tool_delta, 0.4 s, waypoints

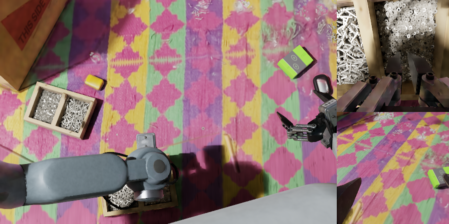R 294 952 284, -41 57 71, 86 -1 51, 101. L -43 1151 114, 0 100 0, 100 0 9, 11. Camera 1183, 0 96 26, 100 0 0

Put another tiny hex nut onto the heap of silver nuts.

L515490468500500493502
